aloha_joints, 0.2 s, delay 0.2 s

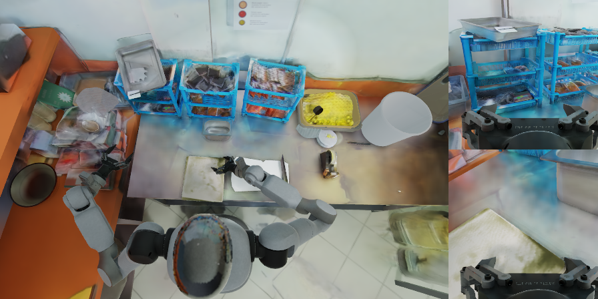R joints -36 41 -36 109 65 -29 5, 435 5 16, 41 67 -62, 71 -66 -24, 102. L joints 96 -58 -88 -111 -29 34 60, 420 459 255, 89 -37 -27, -39 -92 0, 102. Camera 43 -44 1289, 35 1 -94, 3 -100 0
[1.672, -1.007, -1.544, -1.930, -0.508, 0.588, 1.052, 1.00, -0.624, 0.724, -0.621, 1.906, 1.129, -0.504, 0.086, 1.00]

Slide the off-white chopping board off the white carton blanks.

[1.672, -1.007, -1.544, -1.930, -0.508, 0.588, 1.052, 1.00, -0.663, 0.786, -0.713, 2.016, 1.139, -0.486, 0.281, 1.00]
